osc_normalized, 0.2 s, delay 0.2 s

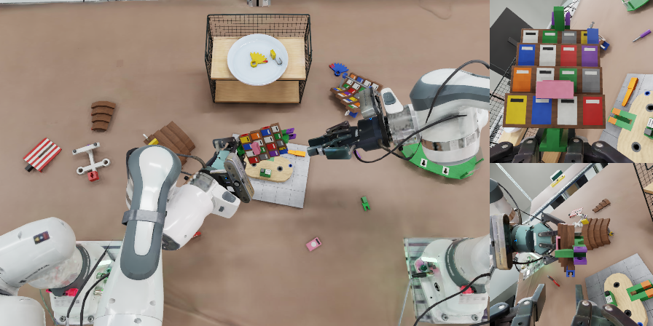R 266 -120 277, -3 89 -45, 79 -25 -56, 35. L 301 57 217, 77 -46 -43, -61 -35 -71, 22. Camera -41 28 1065, 32 2 -95, -1 -100 -3

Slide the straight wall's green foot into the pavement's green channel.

[-0.003, 0.000, 0.002, 0.000, 0.000, 0.000, 0.15, -0.001, 0.003, -0.002, 0.000, 0.000, 0.000, 1.00]
